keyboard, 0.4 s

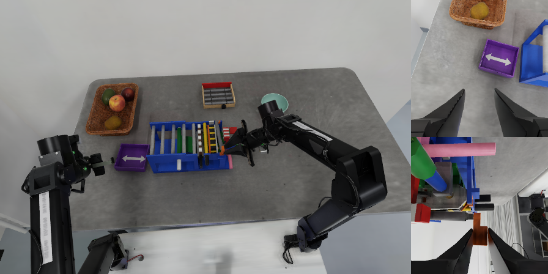R 61 695 425, -85 52 -5, 5 -2 -100, 19. L -355 640 338, -12 81 57, 97 -2 24, 35. Camera 865, -1 82 57, 100 1 0

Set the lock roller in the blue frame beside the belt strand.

R> f6 i3 e2 j1 x19 L> x1
